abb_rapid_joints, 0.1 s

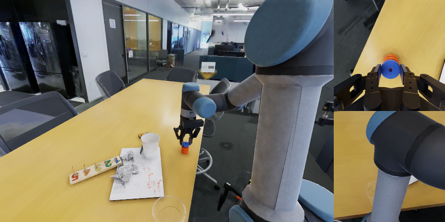R joints -212 -79 120 -131 -90 185, 473 -136 66, 0 0 -100, 60 80 0, 34. Camera 105 448 555, 59 -69 -42, -75 -66 3
MoveAbsJ [-211.7,-79.0,120.4,-131.3,-90.3,185.0], vmax, fine, tool0;
g_MoveTo 34.4;

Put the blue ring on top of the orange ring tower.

MoveAbsJ [-211.6,-78.7,120.7,-132.0,-90.3,184.7], vmax, fine, tool0;
g_MoveTo 74.4;
